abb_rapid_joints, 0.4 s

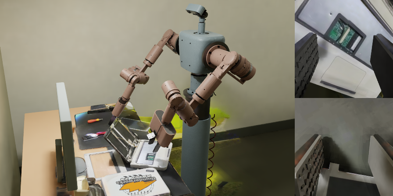R joints -50 95 44 -78 -2 102 73, 514 -169 21, 41 -24 -88, -52 -85 -1, 37. L joints -126 -100 69 -108 -12 136 -5, 437 373 112, 14 -45 -88, 12 -88 47, 43. Camera 938 1679 873, -32 -88 -34, -94 34 0
T_ROB_R: MoveAbsJ [-49.7,95.0,44.1,-77.9,-1.7,102.1,73.5], vmax, fine, tool0;
T_ROB_R: g_MoveTo 37.0;
T_ROB_L: MoveAbsJ [-125.7,-99.9,68.6,-107.5,-11.5,136.3,-4.6], vmax, fine, tool0;
T_ROB_L: g_MoveTo 42.8;

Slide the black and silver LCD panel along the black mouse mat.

T_ROB_R: MoveAbsJ [-50.0,93.9,44.1,-78.8,-1.3,102.2,73.3], vmax, fine, tool0;
T_ROB_L: MoveAbsJ [-125.6,-99.8,68.7,-107.6,-11.7,136.3,-4.8], vmax, fine, tool0;
T_ROB_L: g_MoveTo 41.5;
